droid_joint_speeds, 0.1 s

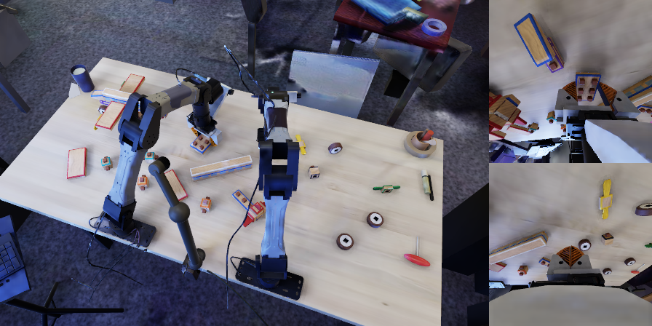R joints 17 121 108 -79 4 1, 381 -145 90, -2 -9 -100, 27 -96 8, 0. L joints -15 128 105 -67 0 1, 412 133 30, -1 0 -100, -29 -96 0, 63. Camera -246 -248 1037, 51 17 -85, 32 -95 0

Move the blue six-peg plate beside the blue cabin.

[0.00, 0.00, 0.00, 0.00, 0.00, 0.00, 1.00, -0.01, 0.01, -0.03, 0.04, 0.00, -0.04, 0.77]
